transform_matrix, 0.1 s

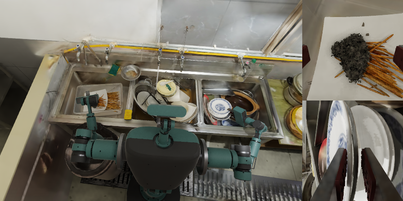R 445 -542 193, 68 46 -57, -38 -45 -81, 13. L 485 565 185, 55 18 -81, 28 -96 -2, 82. Camera -175 50 1464, 46 2 -89, 7 -100 2
right matrix: 0.627 -0.380 0.680 0.445 -0.768 -0.451 0.455 -0.542 0.134 -0.808 -0.574 0.193; gripper: 0.013
left matrix: 0.784 0.284 0.551 0.485 0.221 -0.959 0.179 0.565 0.580 -0.019 -0.815 0.185; gripper: 0.082

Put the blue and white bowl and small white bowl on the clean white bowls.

right matrix: 0.627 -0.380 0.680 0.445 -0.768 -0.451 0.455 -0.542 0.134 -0.808 -0.574 0.191; gripper: 0.026
left matrix: 0.785 0.284 0.551 0.485 0.221 -0.959 0.179 0.566 0.579 -0.019 -0.815 0.184
